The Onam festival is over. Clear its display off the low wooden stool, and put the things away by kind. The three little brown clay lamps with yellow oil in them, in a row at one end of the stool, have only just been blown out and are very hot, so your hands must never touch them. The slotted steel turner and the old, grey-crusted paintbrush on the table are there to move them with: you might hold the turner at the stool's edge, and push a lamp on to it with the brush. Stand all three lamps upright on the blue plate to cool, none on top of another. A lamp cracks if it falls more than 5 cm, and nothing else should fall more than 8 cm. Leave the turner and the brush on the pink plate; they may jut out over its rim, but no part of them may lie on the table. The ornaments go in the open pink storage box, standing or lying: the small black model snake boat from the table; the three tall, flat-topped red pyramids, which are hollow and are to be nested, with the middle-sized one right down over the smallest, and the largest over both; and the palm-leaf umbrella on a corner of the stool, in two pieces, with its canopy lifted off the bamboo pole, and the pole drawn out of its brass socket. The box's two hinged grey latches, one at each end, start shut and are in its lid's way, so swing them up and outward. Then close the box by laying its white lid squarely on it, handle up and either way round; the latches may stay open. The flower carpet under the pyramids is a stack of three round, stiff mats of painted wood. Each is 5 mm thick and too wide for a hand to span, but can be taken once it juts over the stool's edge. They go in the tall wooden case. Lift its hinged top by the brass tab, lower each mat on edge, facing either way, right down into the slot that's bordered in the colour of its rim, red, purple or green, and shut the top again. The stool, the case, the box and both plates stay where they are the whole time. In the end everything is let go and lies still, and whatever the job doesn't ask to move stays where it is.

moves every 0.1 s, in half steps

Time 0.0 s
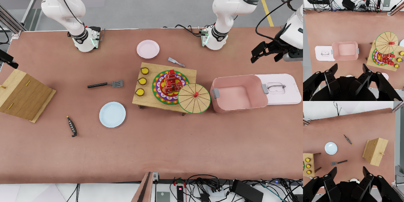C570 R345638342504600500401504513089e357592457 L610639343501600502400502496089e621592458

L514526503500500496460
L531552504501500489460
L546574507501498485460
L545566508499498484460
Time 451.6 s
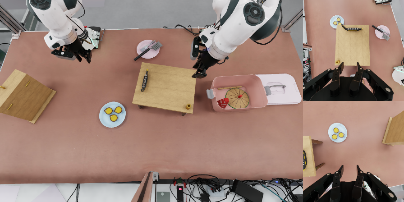C570 R402682379499600500402499519049e335595476 L548671351476597505519499598050e616593456

hold
hold
hold
R504502497
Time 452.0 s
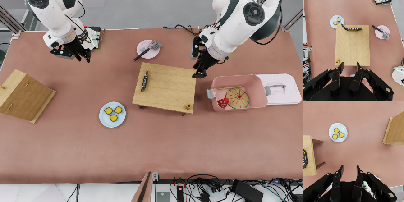C570 R401681380500600500402500519049e334595477 L548671351476597505519499598050e616593456

R504502497
R504500497
R504500497
R504500497
R504500497
R504500497
R502500496
R502502496
R502502496
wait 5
L477510506502484496500
L453520510505468494500
L430530515507454490500
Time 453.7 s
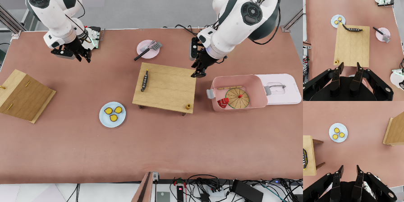C570 R402681380500600500402500519049e334595477 L545671352476597505510497599050e615593456

L415538514508448488500
L412546508506446487500
L412548502506446487500
L414548498506444487500
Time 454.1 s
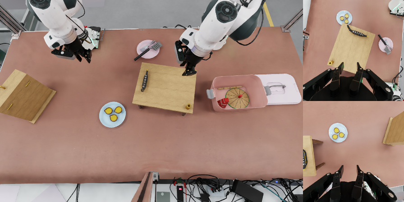C570 R402682380500600500402500519049e335595477 L534676357481598504483493598050e612593454

L415546496508444488500
L411542495506444487500
L408540493505444489500
L405540494505444489500
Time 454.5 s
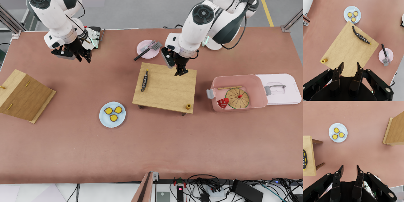C570 R402682380500600500402500519049e335595477 L523681360486599503456491589050e608595450

L403540493504444491500
L405542494503444490500
L402542495503444490500
L402542495503444490500
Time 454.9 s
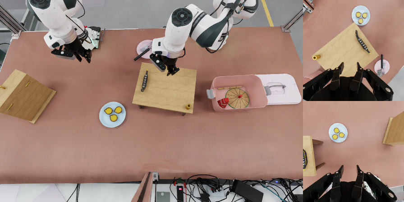C570 R402682380500600500402500519049e335595477 L511686362490599502432492573050e602598444

L402542497502444492500
L403542497500444491500
L405542498501444489500
L410540498501446489500
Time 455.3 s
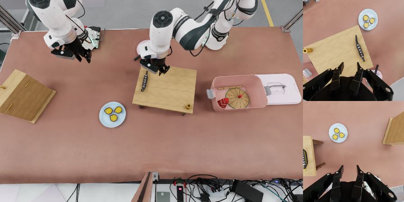C570 R402682379500600500402500519049e335595477 L499691364494600501415494552050e596602439

L419536498502452492500
L432532494502460492500
L454524489501472494500
L462520486499476493500
